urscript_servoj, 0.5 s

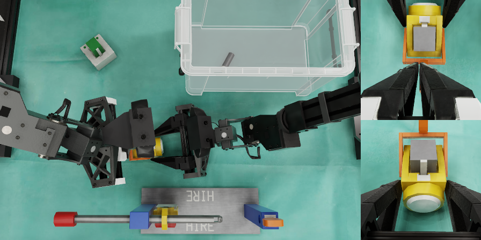R joints 7 35 32 1 -46 0, -68 57 30, -11 93 -34, 99 12 0, 42. L joints -15 -1 36 12 38 -33, -70 113 92, 5 -32 -95, -99 -15 0, 0. Camera -132 2 687, 19 1 -98, 1 -100 -1
servoj([0.1250, 0.6134, 0.5618, 0.0159, -0.8043, -0.0078]) # right
rq_move(89) # right
servoj([-0.2624, -0.0199, 0.6225, 0.2124, 0.6668, -0.5677]) # left
rq_move(255) # left

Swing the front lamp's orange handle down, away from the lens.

rq_move(136) # right
servoj([-0.3091, -0.0086, 0.7615, 0.2789, 0.5326, -0.6658]) # left
